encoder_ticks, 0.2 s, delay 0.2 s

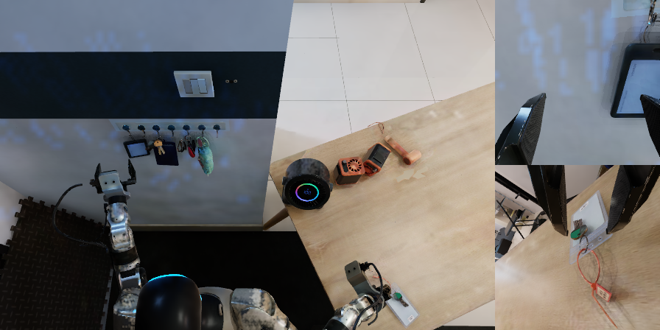R joints 43 -40 -39 9 -15 18 26, 6 -534 56, 26 -67 -69, -20 66 -72, 33. L joints -40 19 12 -5 -2 35 -2, 447 216 228, 100 9 5, 9 -99 -12, 80. Camera -56 -124 1121, 45 -5 -89, -13 -99 -1
2532,1591,1599,2146,1882,2256,2340,33,1596,2259,2184,1986,2021,2448,2023,80

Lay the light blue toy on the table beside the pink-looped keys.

2574,1600,1559,2046,1897,2303,2367,34,1596,2259,2184,1986,2021,2448,2023,80
